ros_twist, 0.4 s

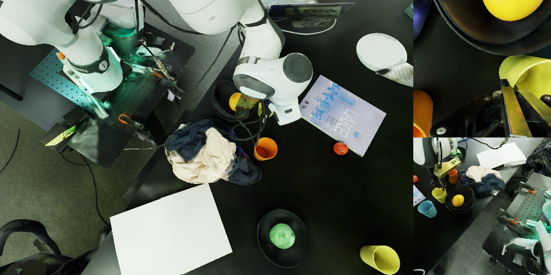R 574 209 71, -2 14 -99, -12 98 14, 4. Camera 577 -191 835, -16 25 -95, 84 54 0

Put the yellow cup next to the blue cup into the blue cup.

twist: {linear: {x: 0.000, y: -0.001, z: 0.098}, angular: {x: 0.00, y: 0.00, z: 0.00}}
gripper: {position: 0.000}
